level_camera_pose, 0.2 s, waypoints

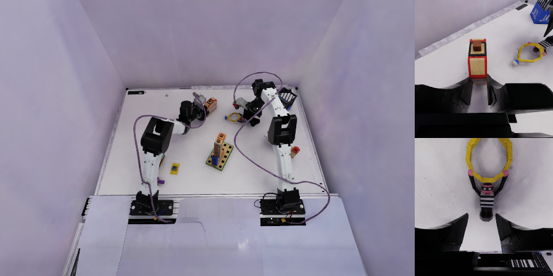R 247 913 661, -30 95 -2, 19 7 98, 70. L -25 904 730, 63 25 73, 76 0 -65, 31. Camera 953, -2 86 51, 100 2 0
R562728415470595498519507598070 L494726432563525573576500435031

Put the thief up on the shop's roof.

R559726418464593505520502598070 L493727432563526573576499435000
